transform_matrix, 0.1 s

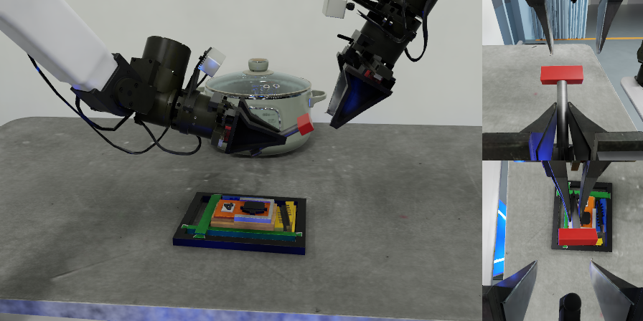R 263 -109 199, -1 47 -88, 100 0 -1, 56. L 279 -33 158, 2 -97 -26, -100 -2 0, 11. Camera -338 -46 368, 93 9 -37, 10 -99 0
right matrix: 0.006 1.000 -0.012 0.263 0.884 0.000 0.468 -0.109 0.467 -0.013 -0.884 0.199; gripper: 0.056
left matrix: 0.002 -1.000 0.025 0.279 -0.256 -0.024 -0.966 -0.033 0.967 -0.005 -0.256 0.158; gripper: 0.011

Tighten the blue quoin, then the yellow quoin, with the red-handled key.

right matrix: -0.008 1.000 -0.020 0.268 0.784 0.019 0.621 -0.104 0.621 -0.011 -0.784 0.198
left matrix: 0.012 -1.000 0.017 0.277 -0.255 -0.020 -0.967 -0.032 0.967 0.007 -0.256 0.155; gripper: 0.000
